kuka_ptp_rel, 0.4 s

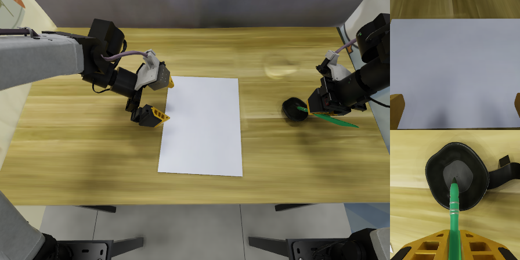R joints -7 103 72 -58 -16 -4, 330 -289 74, 6 28 -96, -3 -96 -28, 7. L joints -13 115 75 -38 55 73, 355 80 82, -6 -82 -58, -100 6 2, 94. Camera 62 14 539, 42 -1 -91, -1 -100 1

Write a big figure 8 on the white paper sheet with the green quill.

R: PTP_REL {A1 0.00, A2 1.45, A3 -0.14, A4 0.22, A5 -0.59, A6 -0.02}
R: GRIP(0.0)
